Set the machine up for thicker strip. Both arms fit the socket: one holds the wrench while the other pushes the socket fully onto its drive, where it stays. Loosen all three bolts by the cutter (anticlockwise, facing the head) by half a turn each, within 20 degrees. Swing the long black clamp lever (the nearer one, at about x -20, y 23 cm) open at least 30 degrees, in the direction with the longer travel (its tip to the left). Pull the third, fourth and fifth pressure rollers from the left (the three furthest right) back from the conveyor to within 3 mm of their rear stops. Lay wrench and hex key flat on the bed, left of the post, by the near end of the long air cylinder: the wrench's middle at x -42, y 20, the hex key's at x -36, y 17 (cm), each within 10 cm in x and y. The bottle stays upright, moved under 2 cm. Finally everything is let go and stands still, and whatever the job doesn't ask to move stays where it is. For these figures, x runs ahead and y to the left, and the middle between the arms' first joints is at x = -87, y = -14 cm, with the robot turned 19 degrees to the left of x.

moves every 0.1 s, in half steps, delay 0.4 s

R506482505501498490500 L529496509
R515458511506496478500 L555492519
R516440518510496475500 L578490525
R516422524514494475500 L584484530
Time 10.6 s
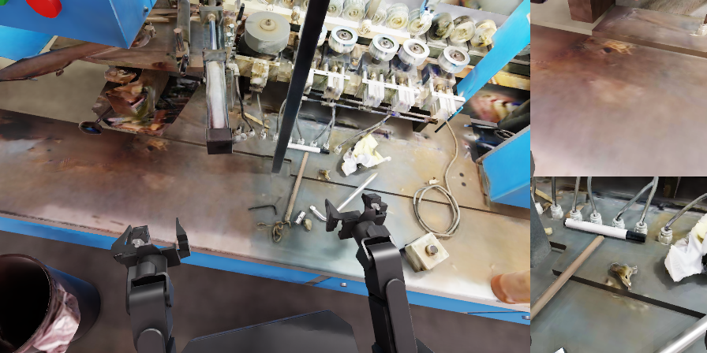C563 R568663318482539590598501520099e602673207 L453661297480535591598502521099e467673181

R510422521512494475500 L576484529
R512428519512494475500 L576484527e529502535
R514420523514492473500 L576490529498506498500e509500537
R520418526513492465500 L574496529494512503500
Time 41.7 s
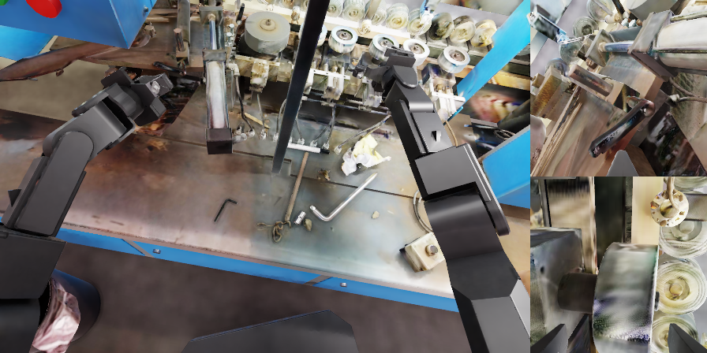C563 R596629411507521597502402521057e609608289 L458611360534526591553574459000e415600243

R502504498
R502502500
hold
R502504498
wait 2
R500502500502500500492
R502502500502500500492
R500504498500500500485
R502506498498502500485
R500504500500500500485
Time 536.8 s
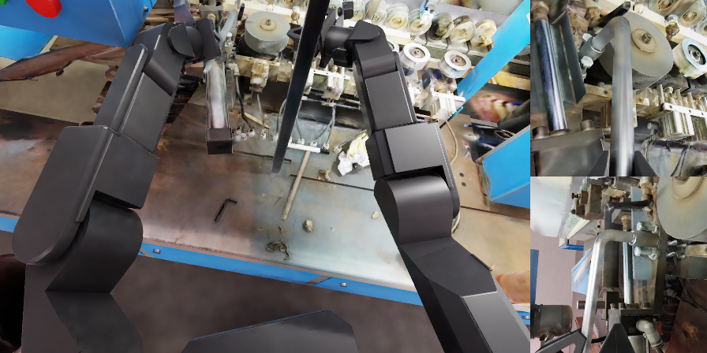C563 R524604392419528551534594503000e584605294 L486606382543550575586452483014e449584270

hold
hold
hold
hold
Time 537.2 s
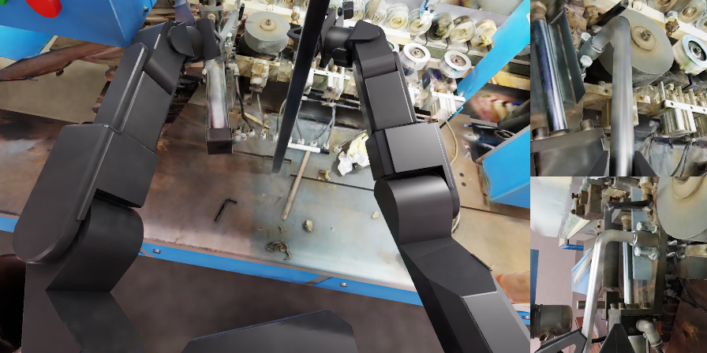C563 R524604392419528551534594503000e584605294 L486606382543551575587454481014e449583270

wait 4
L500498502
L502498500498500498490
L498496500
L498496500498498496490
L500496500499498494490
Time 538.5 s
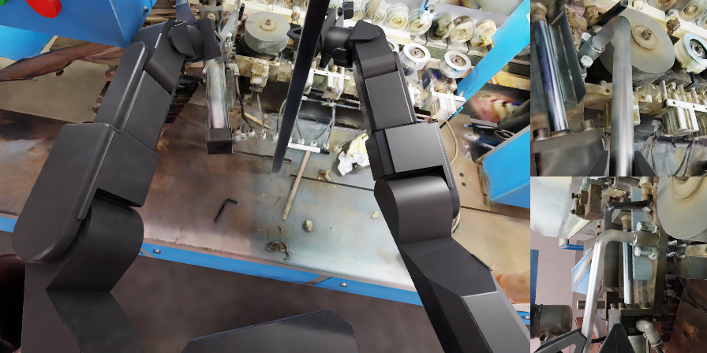C563 R524604392419528551534594503000e584605294 L486606382542552574587455481014e450583271

hold
hold
hold
hold
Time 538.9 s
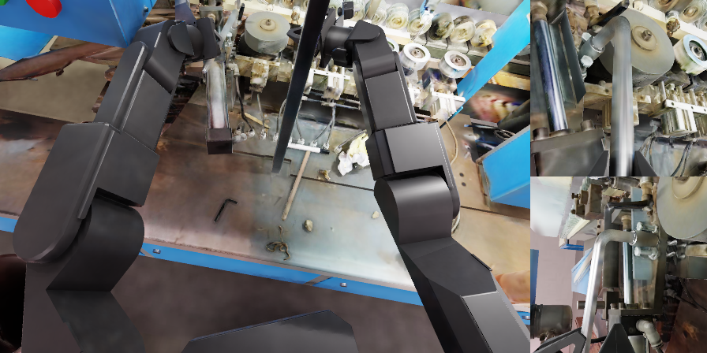C563 R524604392419528551534594503000e584605294 L486606383543551574587454482014e450583271

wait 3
L502502500
L504504498500498500490
L510502497500494500490
L516500495502492502490
L523500494506490503490
L525502492506490503490
L519502492506494503490
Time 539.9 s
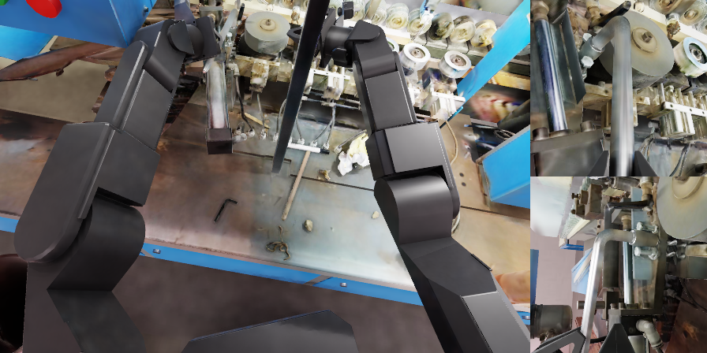C563 R524604392419528551534594503000e584605294 L486606383542551575586452484014e450583271

L523502492506494505490
L525502494506490505490
L527502494504490504490
L529500495504490504490
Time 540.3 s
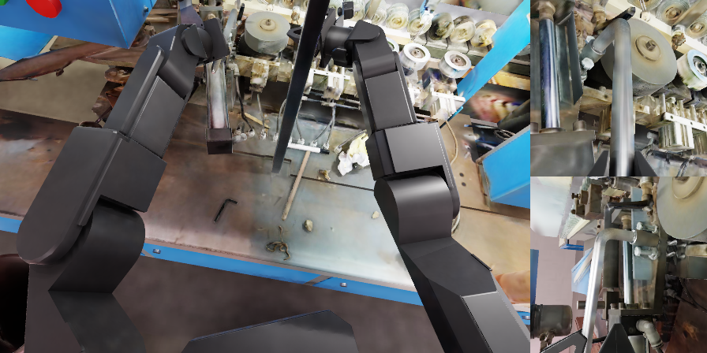C563 R524604392419528551534594503000e584605294 L488606383535550579587451492014e450585270

L531502495506488505490
L531502495506488505490
L532502497506488505490
L530502499506488505490
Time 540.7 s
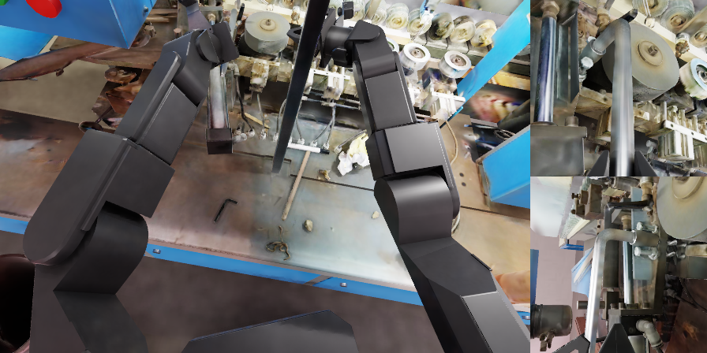C563 R524604392419528551534594503000e584605294 L491606382528548583587451499014e450587271

L530504499506488505490
L524502498504492502490
L522502500504492502490
L526502500506490503490
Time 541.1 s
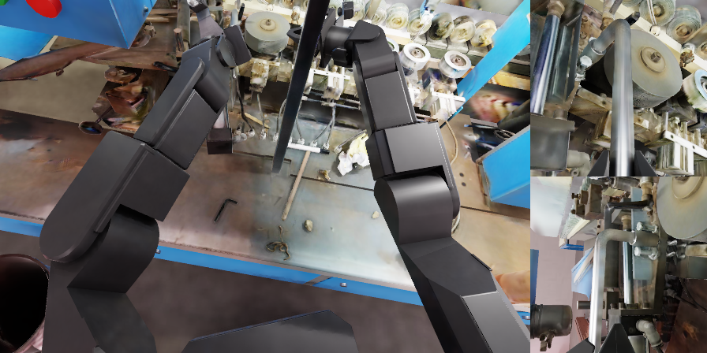C563 R524604392419528551534594503000e584605294 L495607382519547586587451508014e453589272

L528504503506486505490
L528502503506486505490
L528502504506486503490
L524500504504488502490
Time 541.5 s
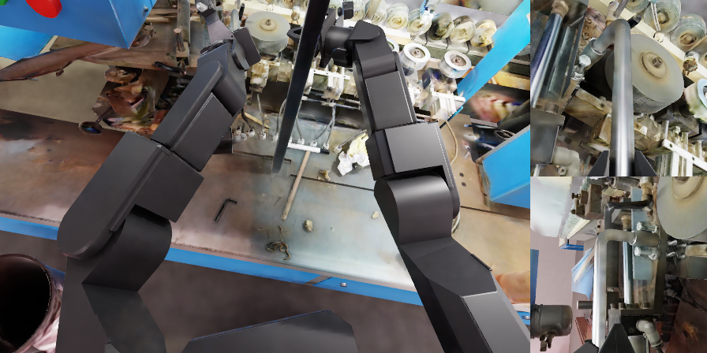C563 R524604392419528551534594503000e584605294 L497607382512546588586450514014e458590273

L520502504504490502490
L520500506504490502490
L520502504504490502490
L518502506504492504490
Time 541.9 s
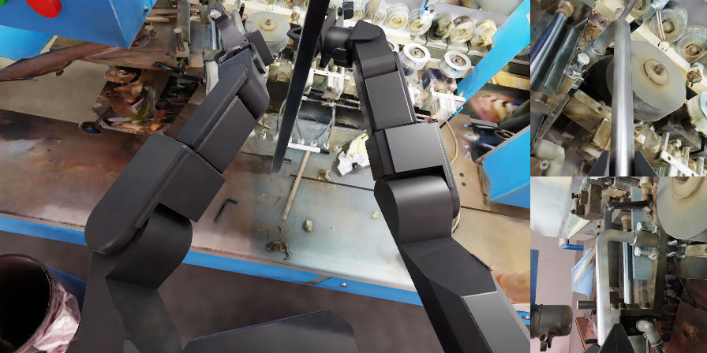C563 R524604392419528551534594503000e584605294 L501608383501543590584450523014e464591275

L516500505504492504490
L514500503504494502490
L510500503502496502490
L508498501
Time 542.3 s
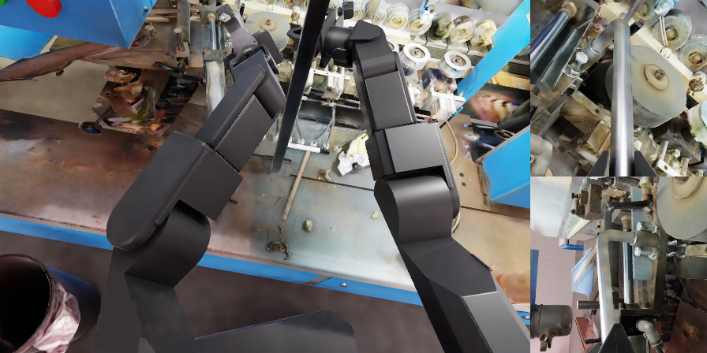C563 R524604392419528551534594503000e584605294 L504608384494542591581449529014e470591276

L506498501
L504498500
L504498500
L504498500
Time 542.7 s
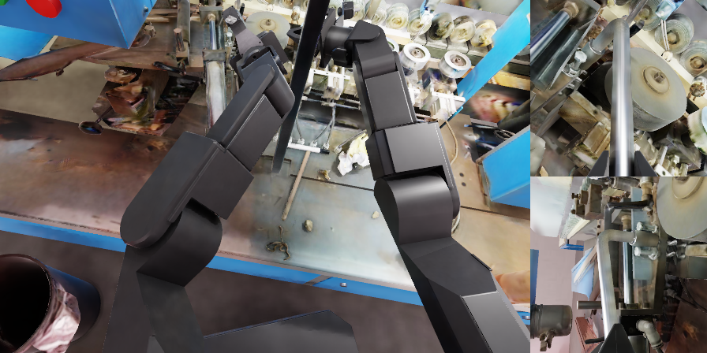C563 R524604392419528551534594503000e584605294 L505609384491541591580449532014e473592276

L504498500
L504498500
L504498500
L500496500501506506490
L496494498501510508490
L494488497503514510490
L490486495505514514490
L498482496505514516490
L504482496507512517490
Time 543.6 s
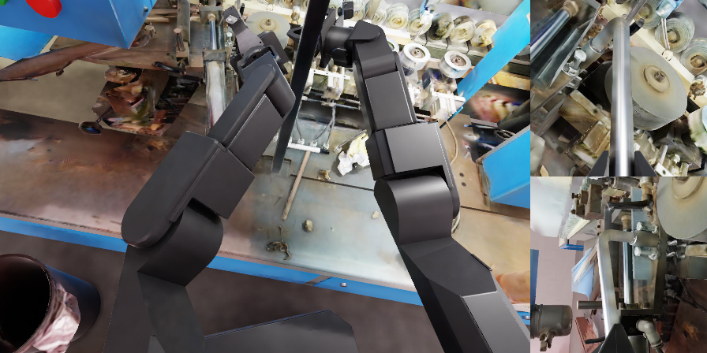C563 R524604392419528551534594503000e584605294 L505609384491542590580449531014e473591276

L506482497505512510490
L508476497504512504490
L510470499504512502490
L516468499506510501490
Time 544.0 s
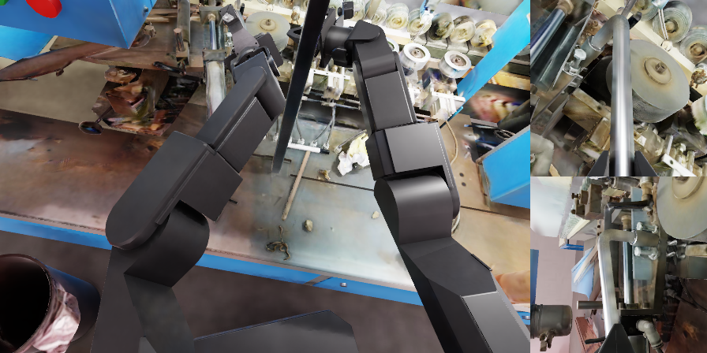C563 R524604392419528551534594503000e584605294 L504610383496543590585454526014e469591276

L516470499508508503490
L518472498508508503490
L518472498508508505490
L518472498508508503490
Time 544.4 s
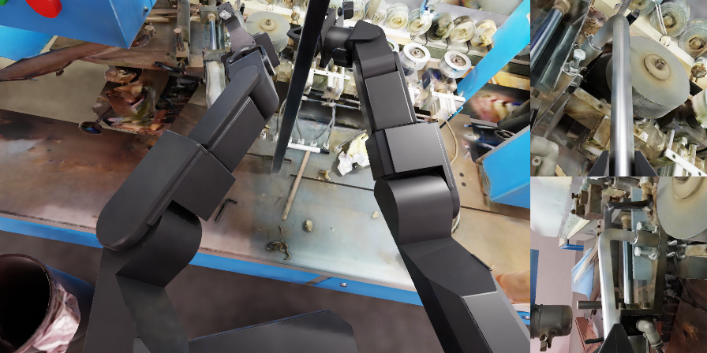C563 R524604392419528551534594503000e584605294 L503609383499545589586455523014e467590276

L520472498508508503490
L518472498508508503490
L520472498508506505490
L520472498508506505490
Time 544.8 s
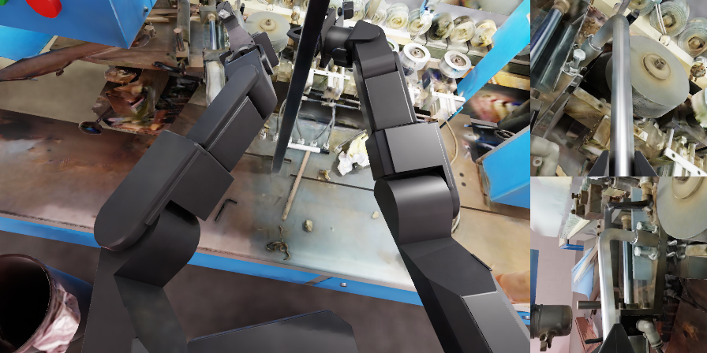C563 R524604392419528551534594503000e584605294 L503609383500545589586455522014e466590275

L520472500508506505490
L520472498508506503490
L520472498508506503490
L520472498508506505490
L520474498508506505490
L520472498508506505490
L520472496508506503490
L520470498508506503490
L520472498508506505490
L520474498508506503490
L518474498506506501490
L508482499
L498496502
L496506502
L496506500
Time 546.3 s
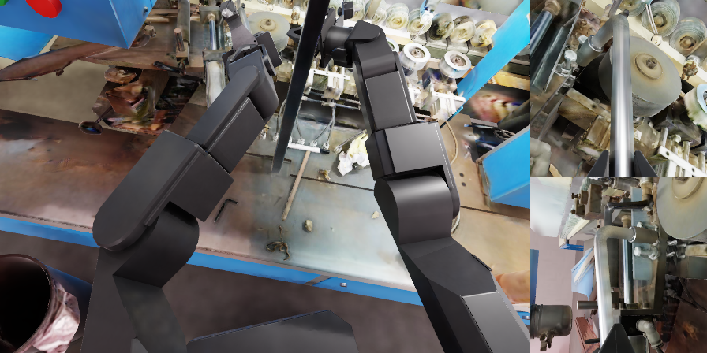C563 R524604392419528551534594503000e584605294 L505607383502543590587455519014e466590275

L496506500
L496506500
L496506502
L496506500
L496506500
L496506502
L496504502
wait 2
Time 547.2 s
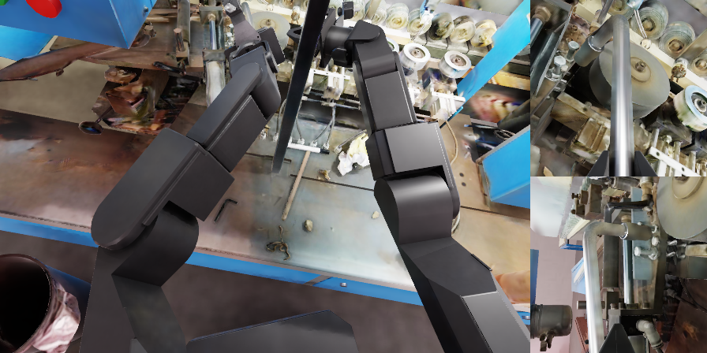C563 R524604392419528551534594503000e584605294 L506605383503542591587455518014e466589275

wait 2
L494486499500504502490
L490474497498510500490
L478460500500512500490
L476448500502514500490
L478454500500518500490
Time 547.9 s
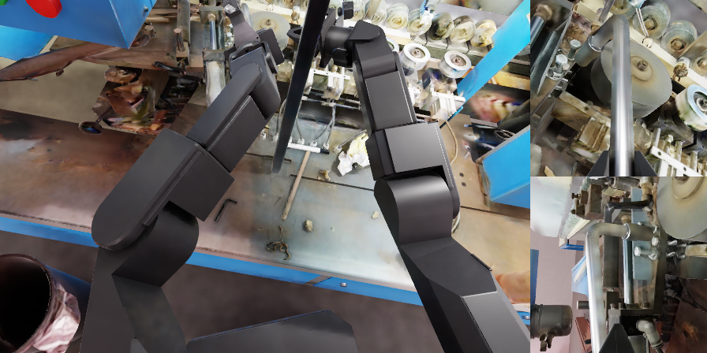C563 R524604392419528551534594503000e584605294 L506606382504543590587455518014e465589275

L478466502500524500490
L465474505498524500490
L453482508496520500490
L445484511496516500490
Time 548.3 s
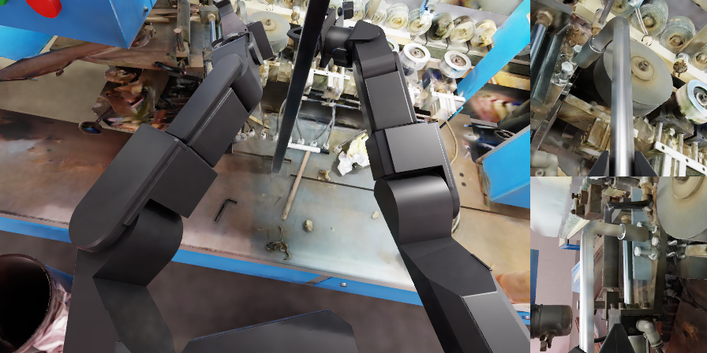C563 R524604392419528551534594503000e584605294 L502602383512545588589456511014e460586274

L453482512496514500490
L465482509496508498490
L473482508498508498490
L482486504498510498490
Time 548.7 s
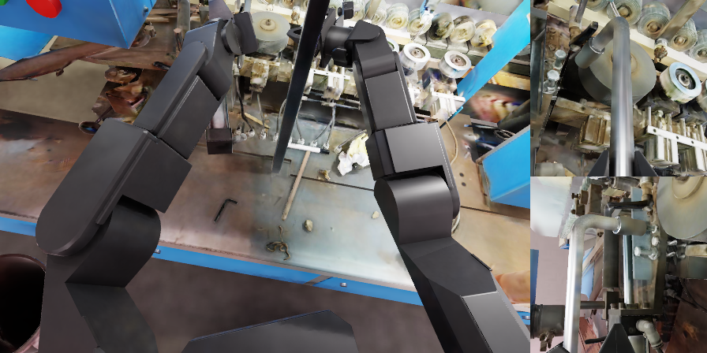C563 R524604392419528551534594503000e584605294 L498600383528547583590457494014e455583272

L479486506498506498490
L481488508498504498490
L487492507498504498490
L493496507498506496490
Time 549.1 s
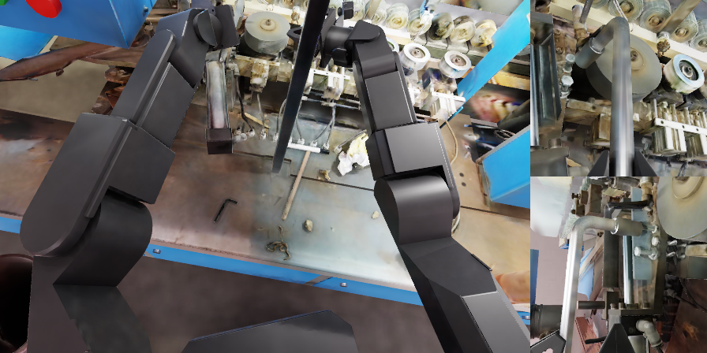C563 R524604392419528551534594503000e584605294 L492599384536550579590458486014e453580272

L503496506500508496490
L510494505
L514494501
L516494501
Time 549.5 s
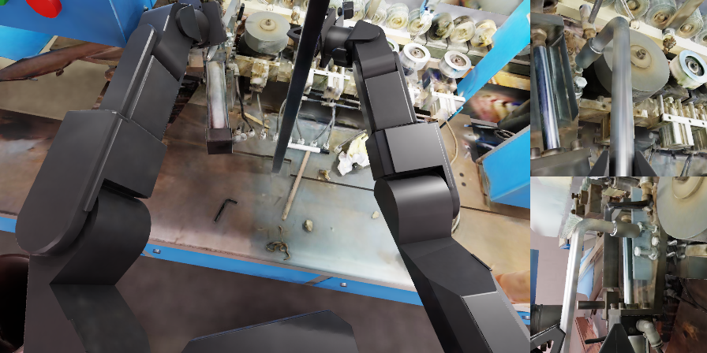C563 R524604392419528551534594503000e584605294 L487599385539551577589458483014e453578272

L516494501
L514494501
L514494499
L514494499
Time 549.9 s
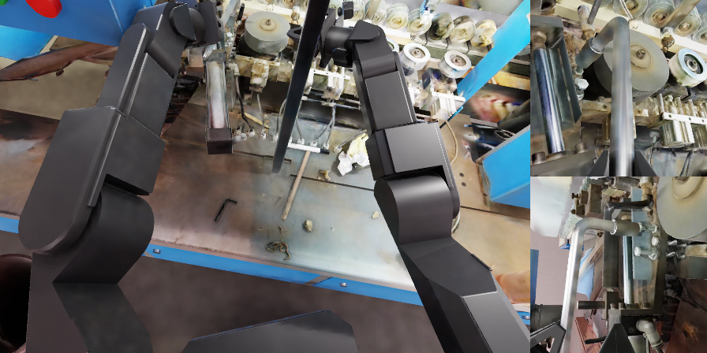C563 R524604392419528551534594503000e584605294 L486599385540551576589458481014e454577272

L512494499
L508496501
L506494501
L502494500
